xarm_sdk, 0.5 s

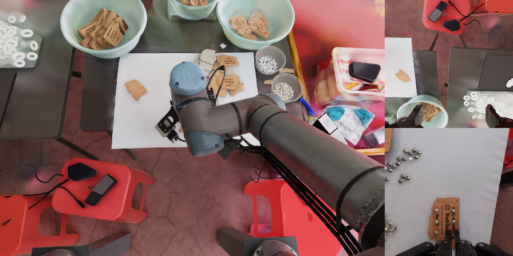R 433 -61 39, 0 0 -100, -99 -16 0, 6. L 374 373 418, 45 2 -89, -2 100 1, 87. Camera 178 -44 768, 32 -5 -95, -3 -100 4
right.set_servo_cartesian([433.2, -61.3, 39.0, -179.7, 0.1, -81.0])
right.set_gripper_position(56)
left.set_servo_cartesian([373.8, 372.9, 417.9, 179.2, 26.9, -179.1])
left.set_gripper_position(847)

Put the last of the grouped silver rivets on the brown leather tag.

right.set_servo_cartesian([431.6, -61.2, 30.9, -179.9, 0.1, -80.9])
right.set_gripper_position(4)
